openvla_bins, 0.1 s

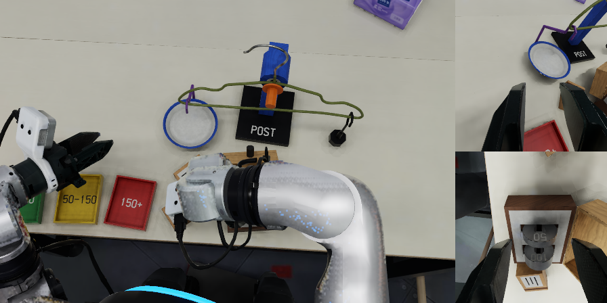R 16 88 665, 21 33 92, -6 -93 35, 50. L -196 -17 626, 63 -45 63, 77 36 -52, 29. Camera 712, 0 -35 -94

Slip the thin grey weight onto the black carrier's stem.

128 129 130 128 128 128 155 128 128 128 128 128 128 92
